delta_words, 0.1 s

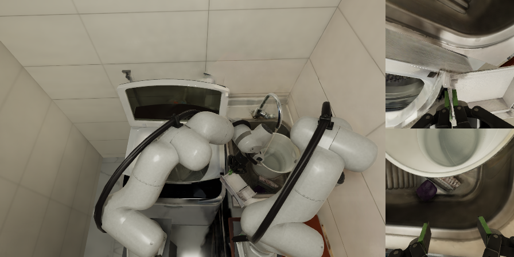R 549 1224 374, -16 97 19, 98 14 14, 77. L 198 1165 427, -41 86 -30, 58 0 -81, 6. Camera 1270, -1 85 52, 100 1 0

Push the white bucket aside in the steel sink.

R left 9 down 19 away 27 tipaway 3 ccw 1 tipleft 1 open 1 L left 34 up 1 near 12 ccw 8 close 6
